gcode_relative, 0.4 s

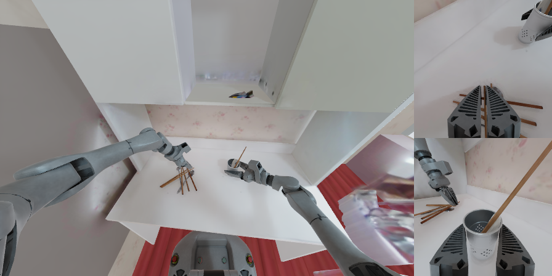R 546 -131 56, 63 68 -37, 73 -68 1, 101. L 567 151 31, 25 -35 -91, -82 -57 0, 13. Base. Camera 55 23 699, 78 1 -63, 0 -100 -1

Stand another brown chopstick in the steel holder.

T1 G91 G1 X0.0 Y0.0 Z0.0 A0.0 B0.0 C0.0 S95.4
T2 G91 G1 X0.0 Y0.0 Z0.0 A0.0 B0.0 C0.0 S0.0
